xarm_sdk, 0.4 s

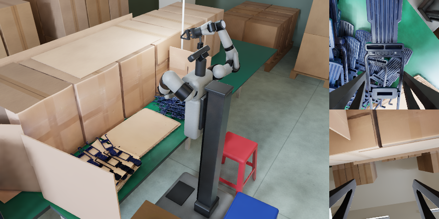R 285 -304 588, 88 6 -46, 2 98 18, 89. L 183 -267 88, 3 12 -99, -64 76 7, 55. Camera -720 1282 1277, 49 -66 -56, -80 -60 0
right.set_servo_cartesian([284.9, -304.2, 588.4, 159.0, 60.2, 160.2])
right.set_gripper_position(843)
left.set_servo_cartesian([183.2, -267.2, 88.4, 176.0, 5.8, -140.3])
left.set_gripper_position(517)

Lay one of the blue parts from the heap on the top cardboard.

right.set_servo_cartesian([284.9, -303.9, 588.4, 159.1, 60.2, 160.3])
left.set_servo_cartesian([192.9, -257.5, 97.7, 177.0, 5.4, -142.2])
left.set_gripper_position(384)
